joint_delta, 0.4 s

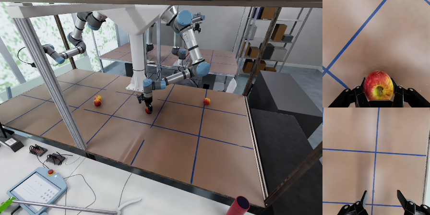R joints 90 -97 98 -90 131 -4, 442 -835 209, 0 -5 -100, 8 -100 5, 87. L joints -38 -110 -94 -106 -116 -12, 453 300 20, 0 0 -100, -78 -63 0, 75. Camera 1492 742 899, -77 -24 -60, -30 95 1

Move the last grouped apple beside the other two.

R500500500500500500501 L480505437570485519478
